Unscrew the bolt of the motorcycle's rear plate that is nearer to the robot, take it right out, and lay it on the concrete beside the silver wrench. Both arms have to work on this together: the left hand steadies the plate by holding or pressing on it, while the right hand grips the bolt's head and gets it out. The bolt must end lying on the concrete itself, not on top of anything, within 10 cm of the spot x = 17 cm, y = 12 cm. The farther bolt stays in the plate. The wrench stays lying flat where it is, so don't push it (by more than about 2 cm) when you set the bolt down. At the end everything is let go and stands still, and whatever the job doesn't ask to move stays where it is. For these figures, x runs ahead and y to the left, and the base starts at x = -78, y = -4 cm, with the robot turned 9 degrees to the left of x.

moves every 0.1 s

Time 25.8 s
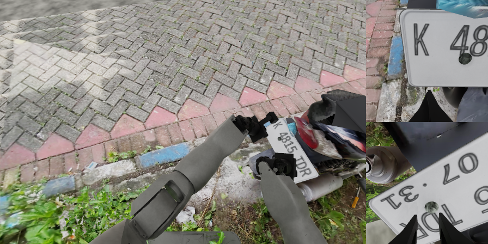C558 R619686311576561522507459591024e592650192 L598686353577561521526501403000e487638259 E500558

R501502501 L512508503e504493513
R500502501 L504503504
L498500507
L499502502
L499503500
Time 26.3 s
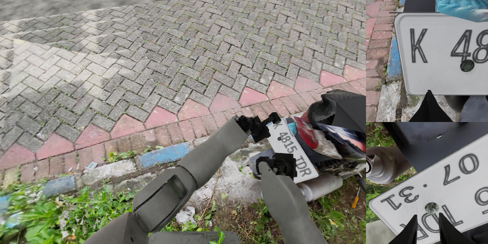C558 R619686311576561522507459591024e592650192 L602688353576561521525502403000e489635262 E500558

L500502500
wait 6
L500502500
hold
R502502501 L504503502
R504502502 L508505504
R505503502 L510505505
R504503502 L513500504
R504503501 L511498503e503494510
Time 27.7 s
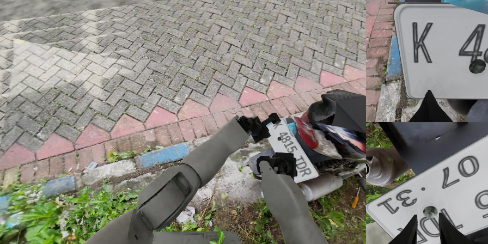C558 R620687312576561522507459591024e592650193 L604691355576561522526502404000e492633264 E500558

R504502501 L508500503e501494511
R505503501 L506502504
R503502501 L500504506
R503503501 L502504502
R503503501 L503503501
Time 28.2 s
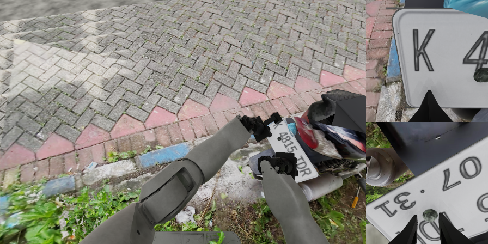C558 R621688312576561522507459591024e592650193 L606692356576561522526502403000e493631267 E500558

R504503501 L504502501e499497507
R504502500 L505500500e498496508
R503501500e507500501 L503499502
R502501500e507500501 L504498502
R502501500 L503499501
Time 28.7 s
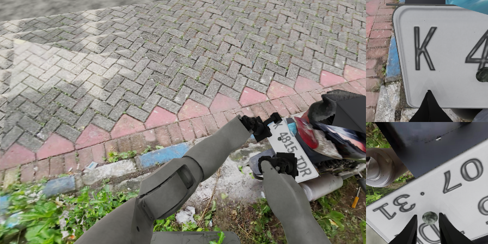C558 R621688312576561522507459591024e594650193 L606693356576561521526501403000e492630268 E500558

R502501500 L503499502
R502501500 L503499501
R502501500 L503499501
R502501500 L503499501
R502501500 L503499501
R502501500 L504499501
L503499501
L503499501
L503499501
L503499501
R501502500500501499476 L503499501
R501502500500501499476 L503499501
R500502500500500500489 L503499501
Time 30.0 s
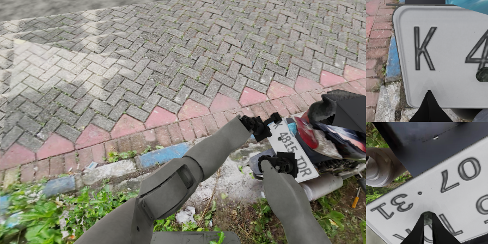C558 R621688313576561522507459591009e594650194 L606693356576561521526501403000e492630268 E500558

R500503499500500500492 L503499501
R500502499500500500492 L503499501
R500502500500500500492 L503499501
R500502500 L503499501
L503499501
R500502499 L503499501
R500502499 L503499501
L503499501
L503499501
L503499501
L503499501
L503499501
L503500501
L503499501
L503499501
L503499501
R499501501497497499492 L503499501
R499500500493495498492 L503499501
R498500499488491497492 L503499501
R498500499485488496492 L503499501
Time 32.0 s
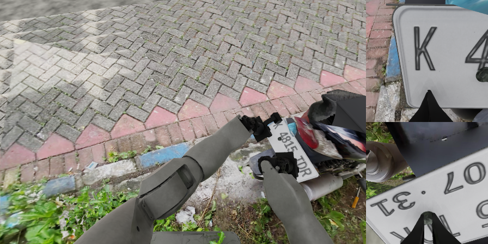C558 R622688313576561522497469595009e597649194 L606693356576561521526501403000e492630268 E500558

R499500499483487495492 L503499501
R499500498482486495492 L503499501
R499500498481486495492 L503499501
R500500498481486494492 L503499501
R500500498481486494492 L503499501
